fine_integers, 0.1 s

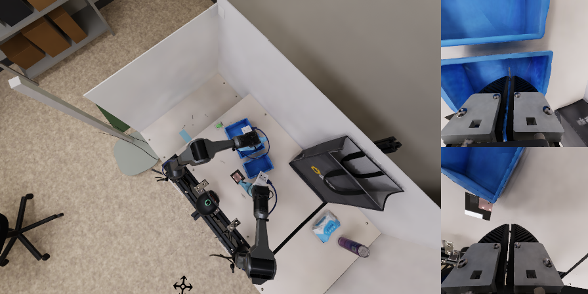R 242 -58 214, 1 2 -100, 30 -95 -2, 3. L 417 114 179, 16 -6 -98, 93 -33 18, 4. Camera 130 71 1247, 13 15 -98, 77 -64 1
24204,-5807,21417,-30861,-4760,-254,309,41730,11445,17876,24459,17191,1471,362

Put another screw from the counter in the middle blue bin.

24711,-5538,22403,-30885,-4767,-400,0,41582,11431,17488,24345,17303,1421,0
